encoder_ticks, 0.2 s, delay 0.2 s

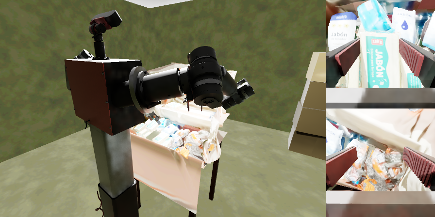R joints -34 71 74 -101 40 123 32, 492 -151 122, 28 1 -96, 40 -91 11, 79. L joints 39 91 -17 -109 -11 116 -103, 380 114 -3, 61 2 -79, -2 -100 -5, 64. Camera -430 -635 506, 72 60 -34, 64 -77 0
1657,2860,2885,896,2507,3451,2410,79,2487,3083,1850,809,1926,3372,881,64

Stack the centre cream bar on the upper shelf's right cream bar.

1657,2860,2885,896,2507,3451,2410,80,2423,3061,1758,797,1954,3408,952,58
